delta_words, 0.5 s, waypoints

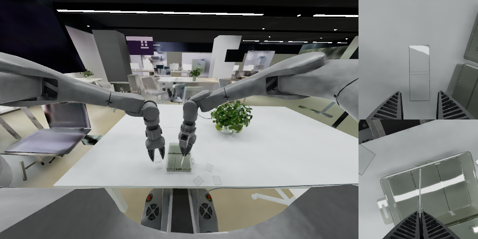R 44 515 448, -5 100 1, -94 -5 32, 1. L -124 524 422, 1 100 2, 95 -1 32, 50. Base. Camera 601, 1 50 87, 100 -2 0

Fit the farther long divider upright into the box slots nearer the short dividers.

R left 2 down 1 away 4 tipaway 1 tipleft 1 close 1 L right 0 tipaway 0 open 1 B500500500
